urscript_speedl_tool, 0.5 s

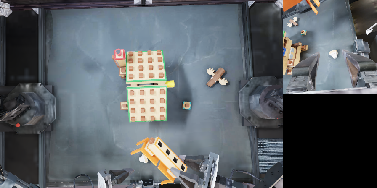R 95 597 -161, -91 29 28, 40 70 59, 31. L -38 705 -237, 81 53 25, 6 34 -94, 52. Camera 856, -1 100 7, 100 1 0

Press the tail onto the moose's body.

speedl(in_tool([-0.064, 0.113, -0.062, 0.02, -0.49, -1.01]), a=5) # right
rq_move(255) # right
speedl(in_tool([-0.098, 0.018, 0.078, -0.07, -0.33, -0.71]), a=5) # left
rq_move(53) # left
